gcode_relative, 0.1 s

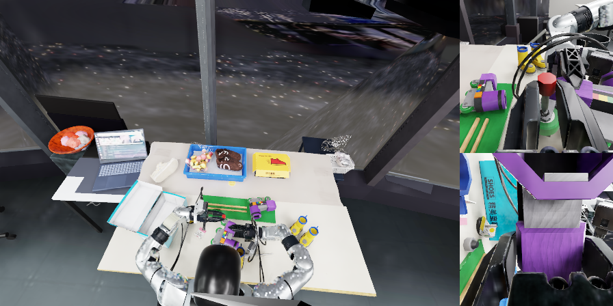R 252 -12 164, -4 100 -1, 0 1 100, 51. L 288 29 211, 7 -100 -5, -100 -7 0, 14. Camera -85 -15 1019, 67 5 -74, 11 -99 3

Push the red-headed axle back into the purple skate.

T1 G91 G1 X-0.1 Y-0.2 Z-0.4 A0.0 B0.0 C0.0 S10.5
T2 G91 G1 X-0.3 Y-0.8 Z-3.6 A0.2 B0.1 C-0.1 S0.0
